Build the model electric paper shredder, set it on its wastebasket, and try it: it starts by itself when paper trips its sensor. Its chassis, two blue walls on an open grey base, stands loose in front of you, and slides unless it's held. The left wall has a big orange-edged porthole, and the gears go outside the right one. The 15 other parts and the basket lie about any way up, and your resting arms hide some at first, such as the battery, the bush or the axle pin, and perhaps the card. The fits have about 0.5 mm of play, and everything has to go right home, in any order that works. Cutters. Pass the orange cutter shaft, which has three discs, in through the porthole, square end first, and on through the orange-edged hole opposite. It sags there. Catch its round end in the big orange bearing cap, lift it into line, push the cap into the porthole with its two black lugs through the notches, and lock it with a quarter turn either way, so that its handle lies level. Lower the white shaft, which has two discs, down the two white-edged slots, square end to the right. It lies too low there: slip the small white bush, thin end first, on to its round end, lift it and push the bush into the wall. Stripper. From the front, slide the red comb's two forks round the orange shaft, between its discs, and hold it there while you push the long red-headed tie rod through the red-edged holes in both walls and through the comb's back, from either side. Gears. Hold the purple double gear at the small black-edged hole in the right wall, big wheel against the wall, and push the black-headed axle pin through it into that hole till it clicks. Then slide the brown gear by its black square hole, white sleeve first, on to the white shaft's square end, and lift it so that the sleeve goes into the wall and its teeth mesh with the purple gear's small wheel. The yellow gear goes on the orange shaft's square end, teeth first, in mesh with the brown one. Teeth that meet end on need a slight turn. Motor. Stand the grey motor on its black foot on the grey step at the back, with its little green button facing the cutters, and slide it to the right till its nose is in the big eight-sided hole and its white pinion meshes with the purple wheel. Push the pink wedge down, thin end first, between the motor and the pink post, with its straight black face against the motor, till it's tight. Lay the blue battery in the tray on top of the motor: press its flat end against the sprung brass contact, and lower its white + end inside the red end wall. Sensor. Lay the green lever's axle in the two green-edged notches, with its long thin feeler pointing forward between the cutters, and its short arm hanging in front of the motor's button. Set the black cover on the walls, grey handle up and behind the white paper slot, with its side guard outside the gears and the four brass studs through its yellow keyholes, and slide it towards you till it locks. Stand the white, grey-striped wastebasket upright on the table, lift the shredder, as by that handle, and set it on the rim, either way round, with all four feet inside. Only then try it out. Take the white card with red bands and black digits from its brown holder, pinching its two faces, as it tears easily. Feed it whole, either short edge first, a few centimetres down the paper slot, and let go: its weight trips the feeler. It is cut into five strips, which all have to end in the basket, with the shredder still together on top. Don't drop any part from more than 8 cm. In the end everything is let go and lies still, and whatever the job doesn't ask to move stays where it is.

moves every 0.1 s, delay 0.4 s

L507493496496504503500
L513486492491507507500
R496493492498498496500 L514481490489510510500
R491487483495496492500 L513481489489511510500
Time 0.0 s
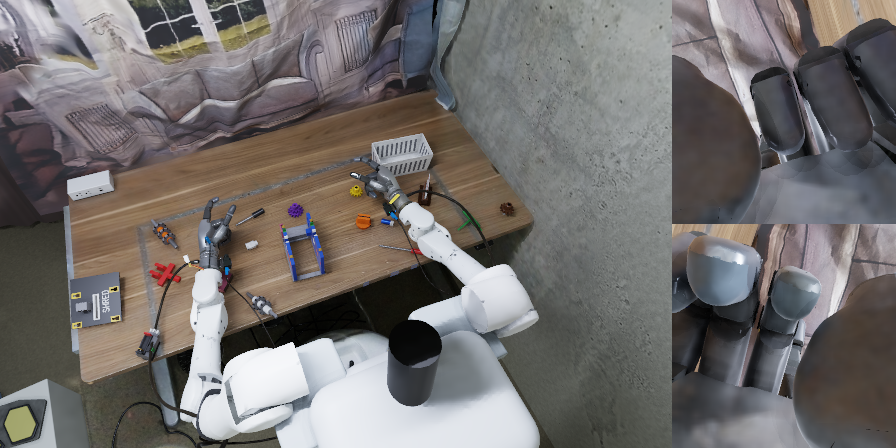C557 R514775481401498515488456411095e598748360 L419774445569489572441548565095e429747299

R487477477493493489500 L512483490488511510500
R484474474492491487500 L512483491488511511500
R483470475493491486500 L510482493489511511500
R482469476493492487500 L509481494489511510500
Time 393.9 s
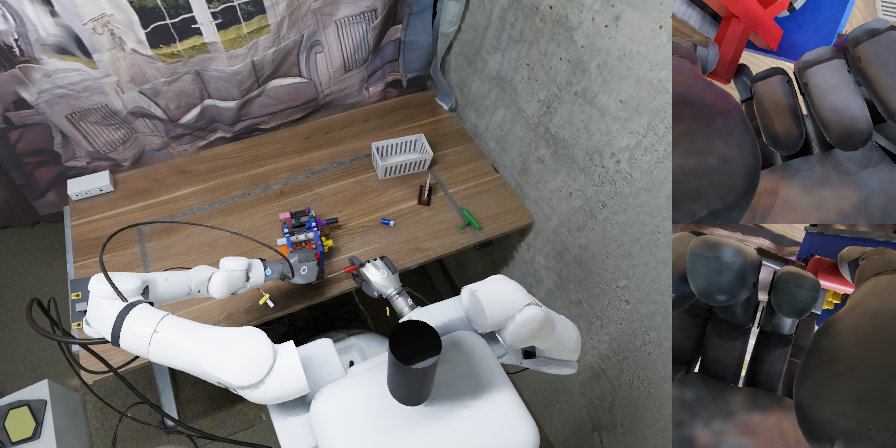C557 R513796407451565558504568427012e620743328 L479792404500576565595481523015e401684328

R508501508499503503491e496503489
R506500506499503503491e495503487
R507502505499503502491
R507502506499502502491
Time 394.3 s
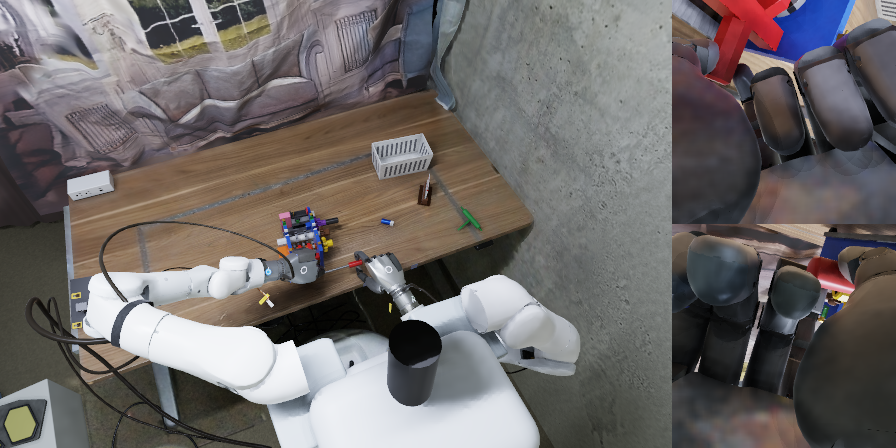C557 R516797411450563559498567426012e620743327 L479792404500576565595481523015e401684328

R506501505499502502491
R504501505
R502501502e497502492
Re497502492
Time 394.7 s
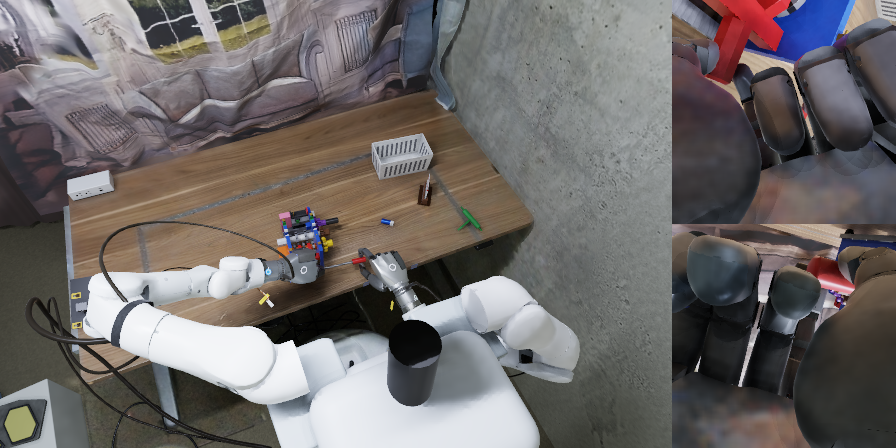C557 R519797413449562560493566425012e619744324 L479792404500576565595481523014e401684328

hold
hold
hold
hold
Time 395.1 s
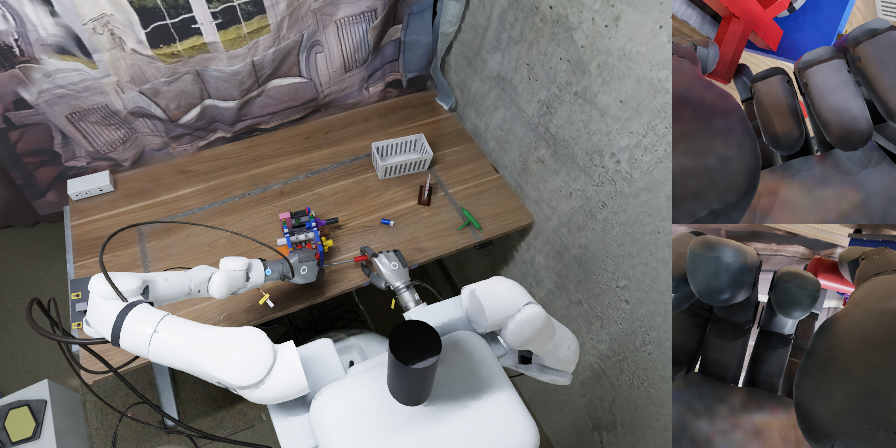C557 R520796414449562560491566425012e618744323 L479792404500576565595481523014e401684328

hold
hold
hold
hold
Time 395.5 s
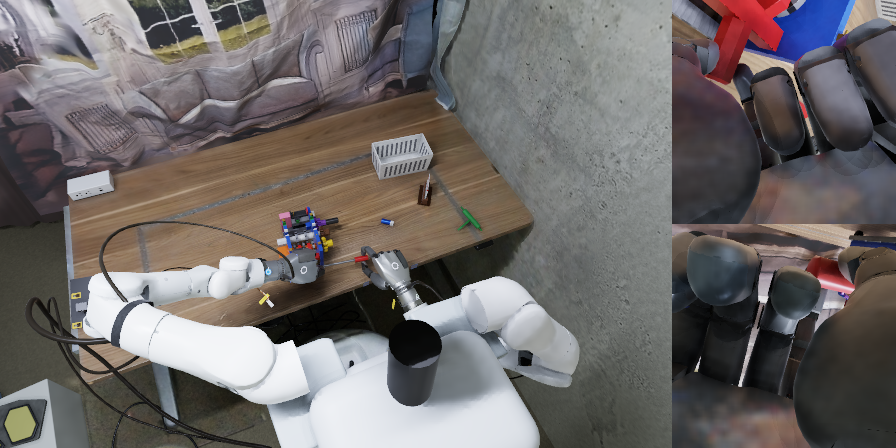C557 R520797414450562560491565425012e618744322 L479792404500576565595481523014e401684328

hold
R499502499
R499505498
R498507497
R498507496
R498506496e492504491
R498504497e493504489
R502504500
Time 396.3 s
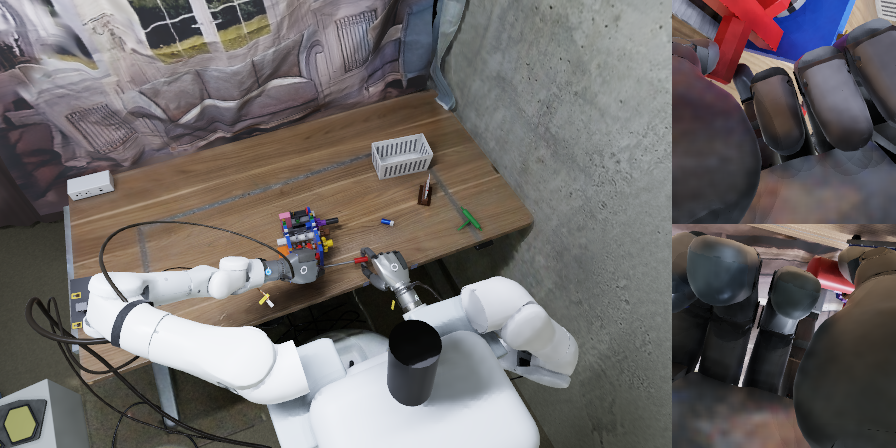C557 R520799413450562560491565425012e617745321 L479792404500576565595481523014e401684328

R503502501
hold
hold
hold
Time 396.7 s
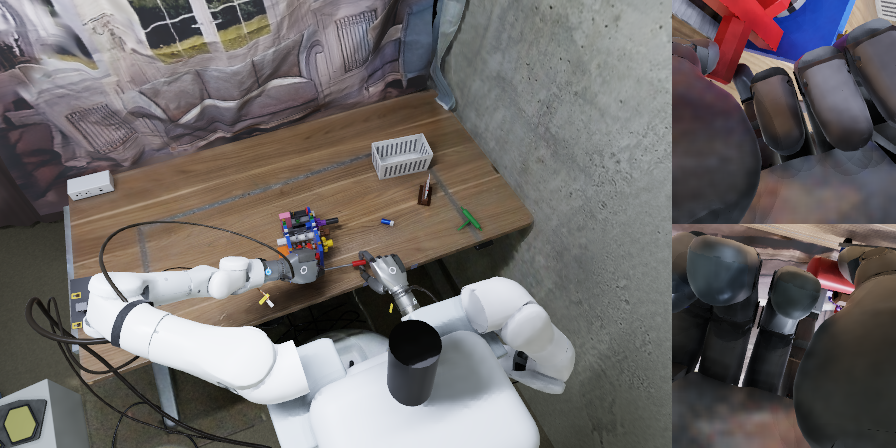C557 R519800412449562560491565425012e615746319 L479792404500576565595481523014e401684328

R499502499
R498504497
R497506496
R497506495
R498504497e493503492
R499502498e495502492
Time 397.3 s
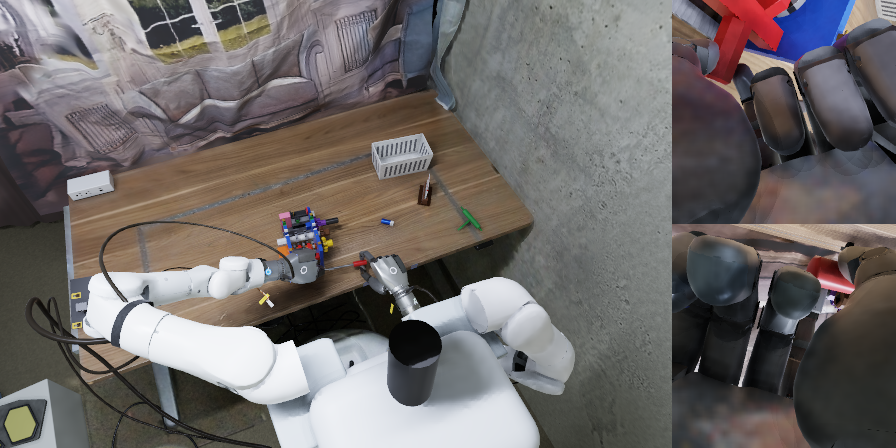C557 R519801412450562560491565425012e614747319 L479792404500576565595481523014e401684328

R502502501
R502502501
hold
hold
